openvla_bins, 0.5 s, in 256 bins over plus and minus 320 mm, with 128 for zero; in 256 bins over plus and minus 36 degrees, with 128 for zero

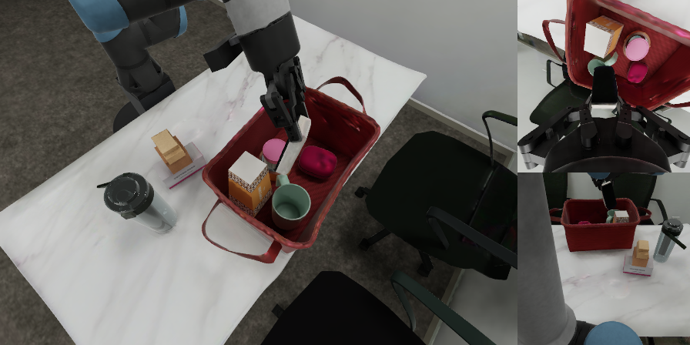R 66 -83 394, 39 72 58, 32 -69 64, 47. Camera 603, -1 -45 -89

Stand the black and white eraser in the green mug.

127 142 129 147 164 141 23
